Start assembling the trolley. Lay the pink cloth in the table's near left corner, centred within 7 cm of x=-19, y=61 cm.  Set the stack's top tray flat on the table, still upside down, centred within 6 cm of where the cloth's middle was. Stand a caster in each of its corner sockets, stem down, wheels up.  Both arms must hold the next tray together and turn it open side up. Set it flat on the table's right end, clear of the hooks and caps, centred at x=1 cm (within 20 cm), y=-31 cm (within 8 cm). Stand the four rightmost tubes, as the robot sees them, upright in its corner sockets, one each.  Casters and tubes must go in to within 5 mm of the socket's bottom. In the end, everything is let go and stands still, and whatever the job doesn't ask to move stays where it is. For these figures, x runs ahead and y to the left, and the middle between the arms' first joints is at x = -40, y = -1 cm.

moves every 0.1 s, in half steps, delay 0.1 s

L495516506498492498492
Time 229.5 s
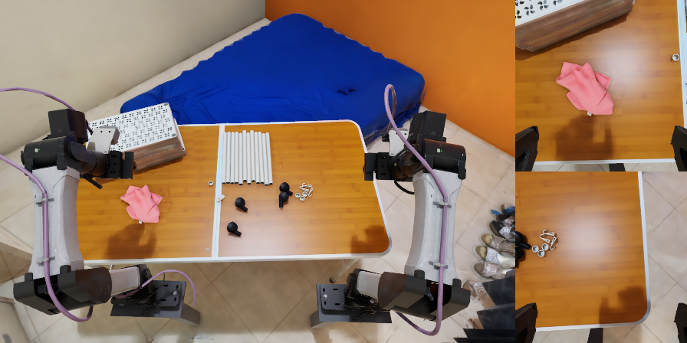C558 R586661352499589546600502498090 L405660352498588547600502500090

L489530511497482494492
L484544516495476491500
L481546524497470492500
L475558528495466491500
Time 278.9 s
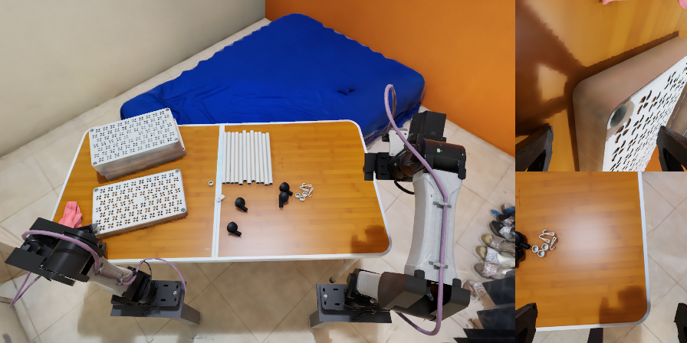C558 R586661352499589546600502498090 L367730328496569572475429566070

L494494483496498504500
L495492489
L495494491
L495494493
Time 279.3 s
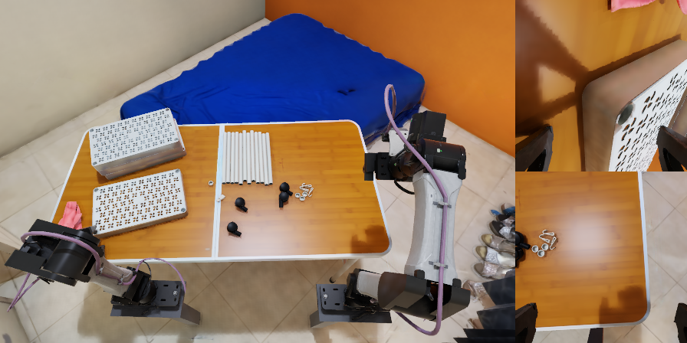C558 R586661352499589546600502498090 L366730327495569572476429567070

L495494493
L494494495
L494494495
L494496497
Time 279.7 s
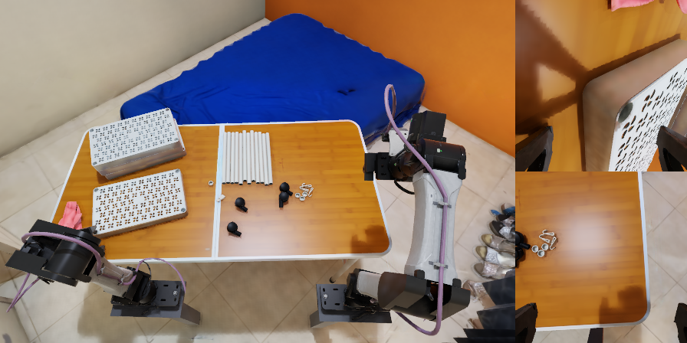C558 R586661352499589546600502498090 L367730326495570572476429567070

L494498497
L492500497
L492500497
L494500497
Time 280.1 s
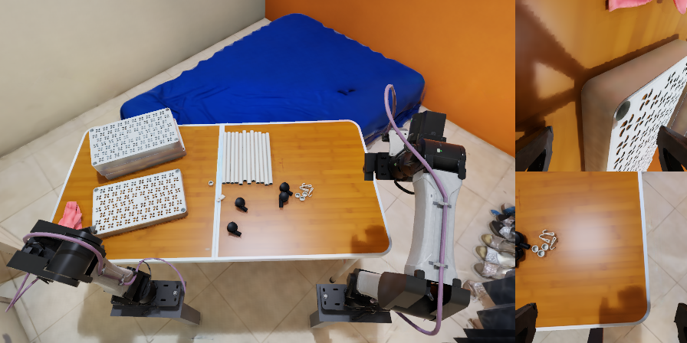C558 R586661352499589546600502498090 L366730326494570571476430567070

hold
hold
hold
hold
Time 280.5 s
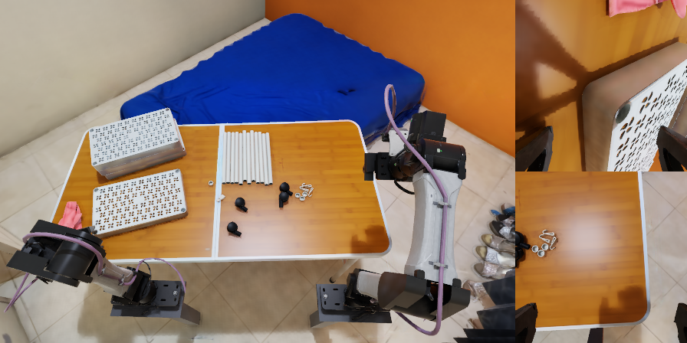C558 R586661352499589546600502498090 L366730326494570571476430567070

L512496501498510504492
L526492503497520508492
L536488504497528512495
L544488503497532514500
L554486508496540516500
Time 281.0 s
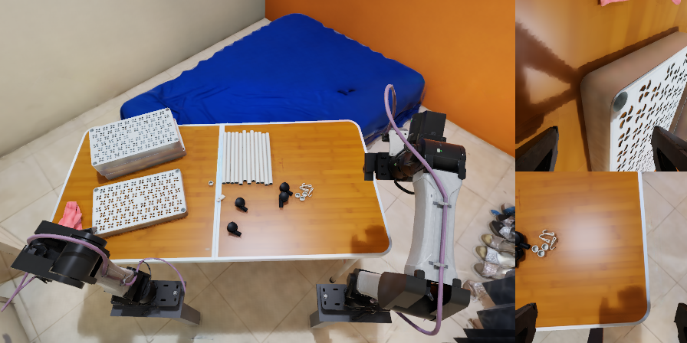C558 R586661352499589546600502498090 L368728326495571570484430570062

L563482509498546518500
L569480511498550520500
L569480509500550522500
L573484510500552520500
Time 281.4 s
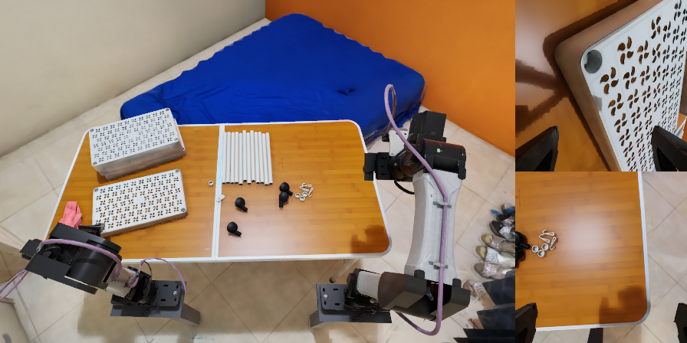C558 R586661352499589546600502498090 L374724327502572570508430571062

L574488508500552518500
L578492508500554516500
L578494508502554516500
L578494508502554516500
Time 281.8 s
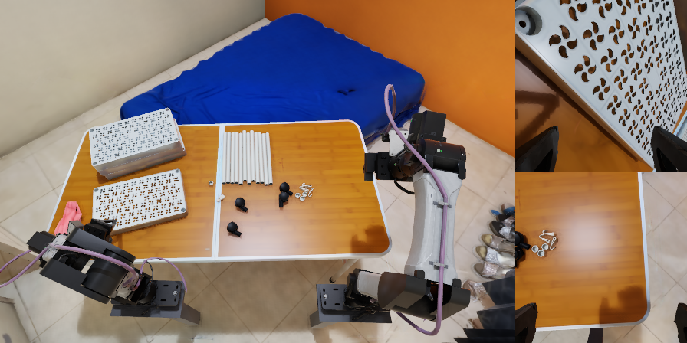C558 R586661352499589546600502498090 L383720329510572569534433566062

L576496508504554517500
L576498506505554515500
L574500504505554513500
L574500504505554511500
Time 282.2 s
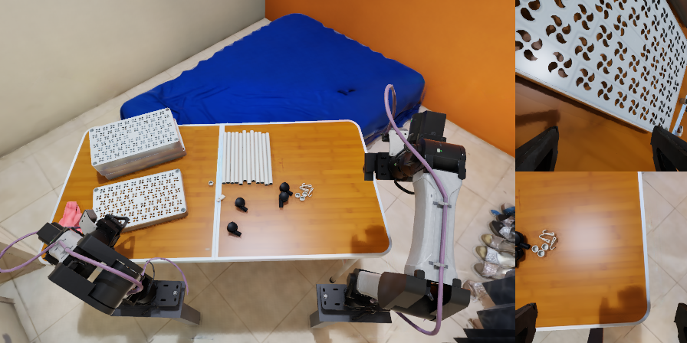C558 R586661352499589546600502498090 L392718332520572566557437552062

L572500503505554511500
L570498505507554511500
L566496507509552513500
L562494506511552511500
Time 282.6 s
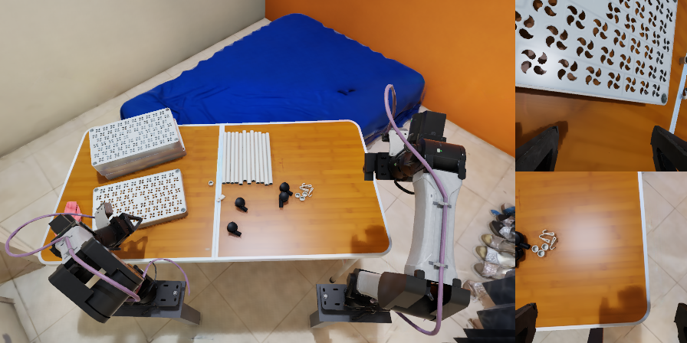C558 R586661352499589546600502498090 L400717333531573561572440535062

L558492506511552511500
L542494504507538507500
L538494506508536505500
L536496506508534505500
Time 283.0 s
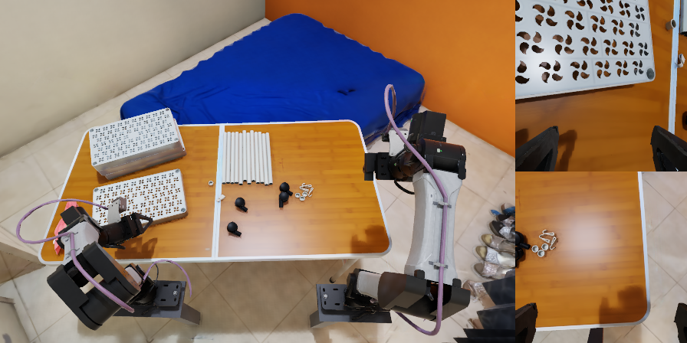C558 R586661352499589546600502498090 L409716334540573555583445512062

L538496504506534503500
L530498503504524500500
L526498503504520498500
L526500503504520498500
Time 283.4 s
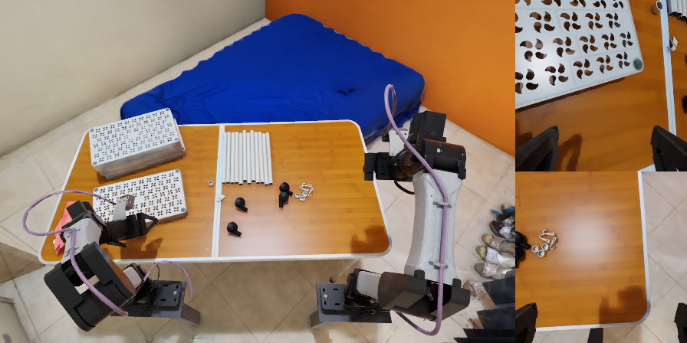C558 R586661352499589546600502498090 L413716335545573551586449498062

L528498503504522498500
L528498503504524498500
L528496505504522498500
L524498502502518498500
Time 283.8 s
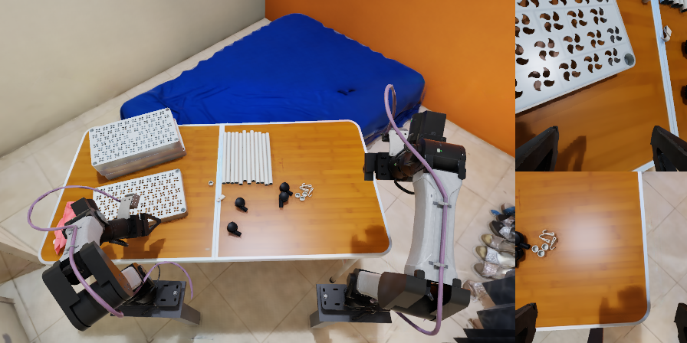C558 R586661352499589546600502498090 L415716336548573548586451489062

L518498502502512496500
L512498501500506496500
L512498499501504494500
L512498499499504494500
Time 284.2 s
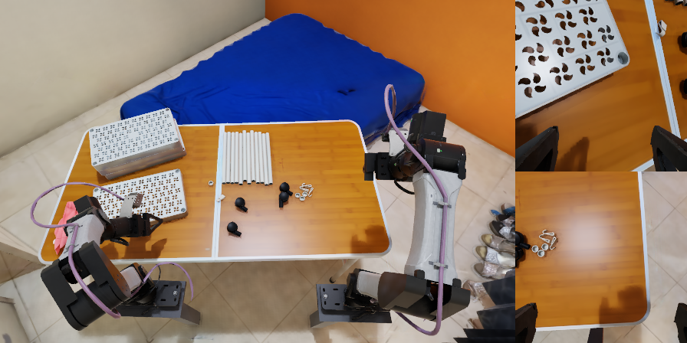C558 R586661352499589546600502498090 L416716336550573546586452484062

L512498499499504494500
L510498501501504494500
L508498501
L506498503
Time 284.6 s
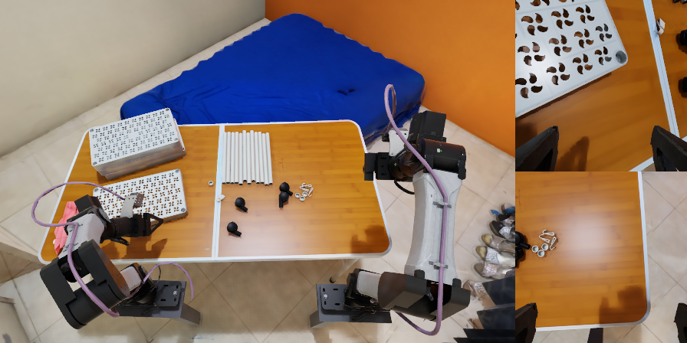C558 R586661352499589546600502498090 L417716336551573545586451483062

L504498502
hold
hold
hold
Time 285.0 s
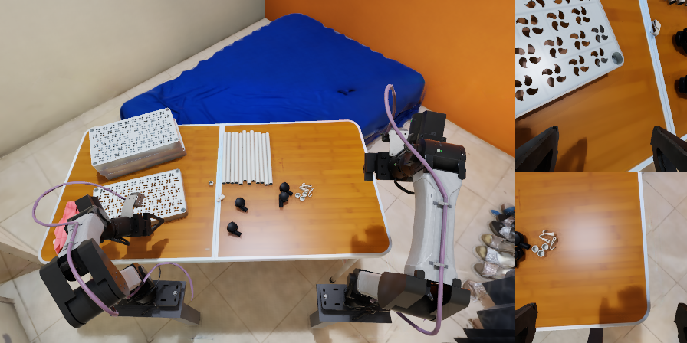C558 R586661352499589546600502498090 L418715336552572545585450482062

hold
L516500502504516504500
L530498503505530507500
L542496506509544509500
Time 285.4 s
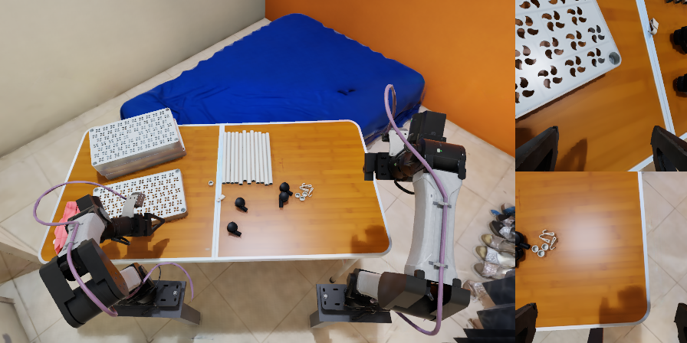C558 R586661352499589546600502498090 L419715336554572544584450478062

L541496508513546509500
L542496506513548509500
L542498504513548509500
L542498504515548508500
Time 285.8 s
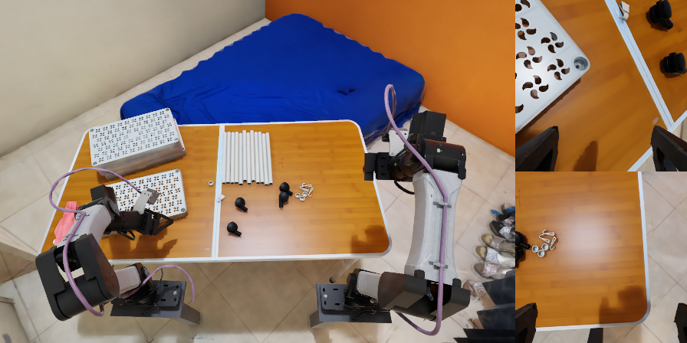C558 R586661352499589546600502498090 L426715338560572534578455458062

L542498504515550508500
L542500504516550506500
L544498504517550506500
L544500503518550504500
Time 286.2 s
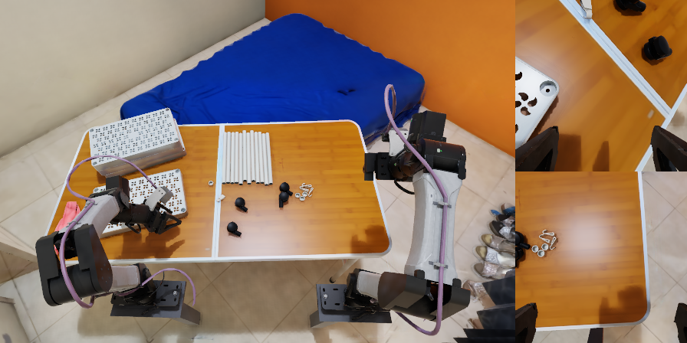C558 R586661352499589546600502498090 L435714340566572521563462432062

L544500503518550504500
L544500504518550502500
L544500504518548502500
L544502503518548502500
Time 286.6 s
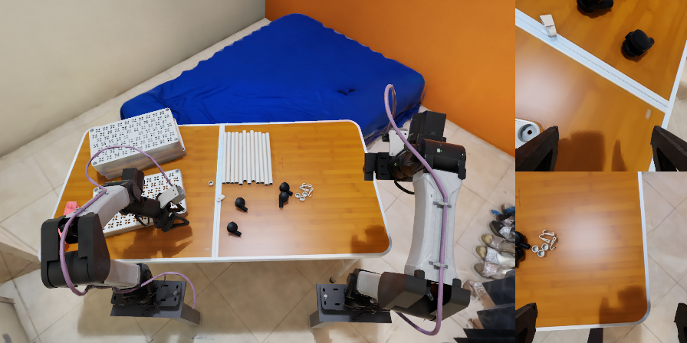C558 R586661352499589546600502498090 L442714341569572510545469416062

L544502501518550500500
L542504500518550500500
L542506500518550498500
L542508500518550498500
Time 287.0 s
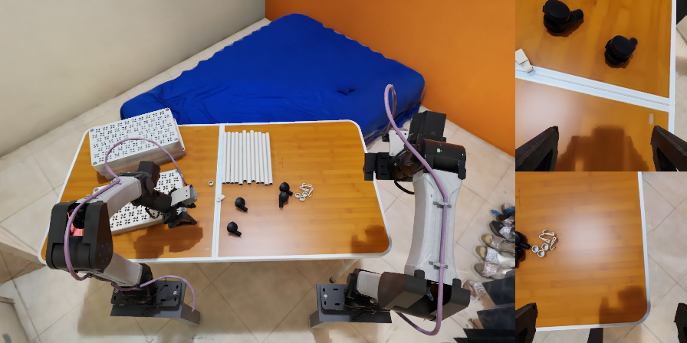C558 R586661352499589546600502498090 L451714342569572497518479404062

L542512500519550496500
L542514500519548496500
L540516500519548494500
L544518504521546492500
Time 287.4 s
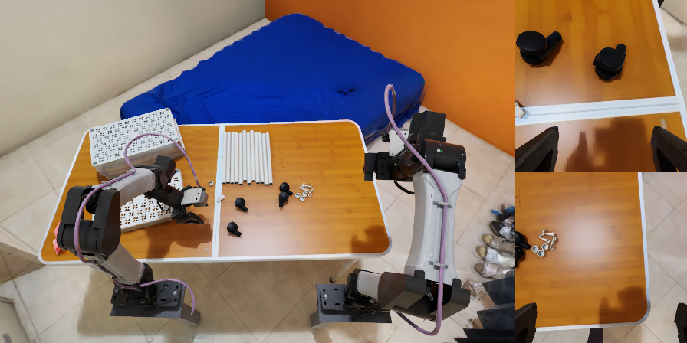C558 R586661352499589546600502498090 L459716344568572486491490401062

L545518511521544492500
L531514507517530494500
L526516501511520495500
L521520494504512496500
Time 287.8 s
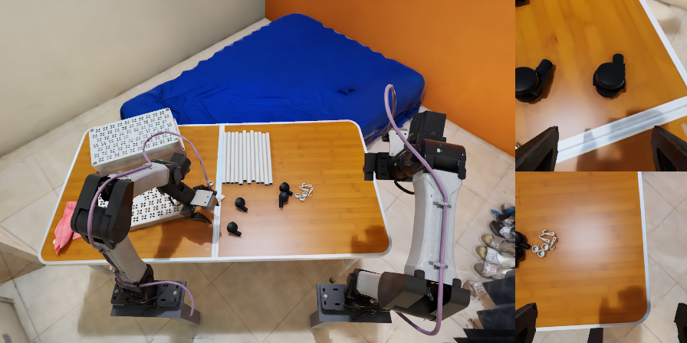C558 R586661352499589546600502498090 L465718345567571479471499404062

L523524488500510498500
L521524488498506500500
L517520490
L511520489496502500500
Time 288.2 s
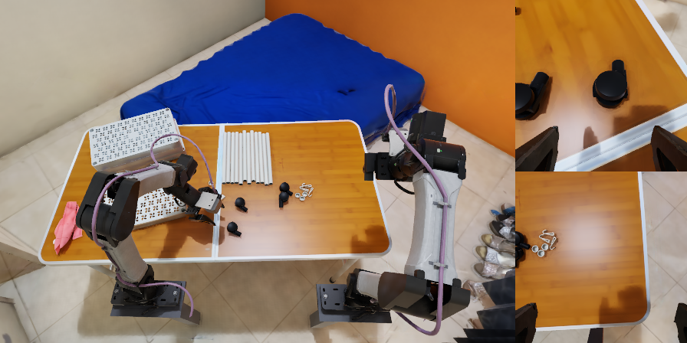C558 R586661352499589546600502498090 L470720344566571477464503407062

L509524487494502501500
L510526483492500501500
L510524483492500501500
L506518484494500501500
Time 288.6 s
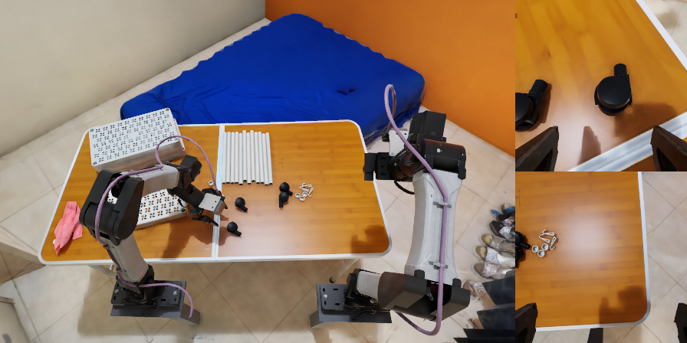C558 R586661352499589546600502498090 L472722344566571476462504408062

L501516488492498503500
L497514488492496503500
L495512487492496503500
L495512489492496503500
L495512487492496503500
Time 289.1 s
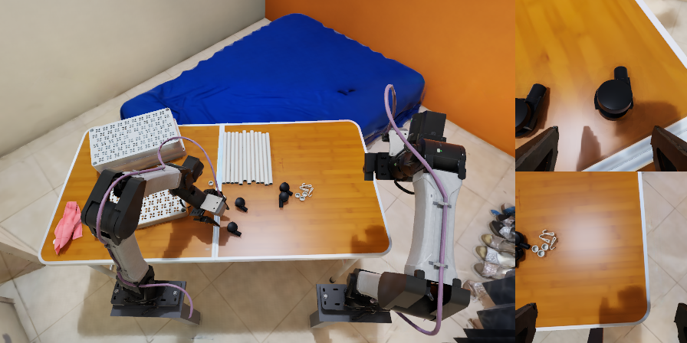C558 R586661352499589546600502498090 L473723343566571475461504408062

L495510489492496503500
L497508492494498501500
L498504498
hold
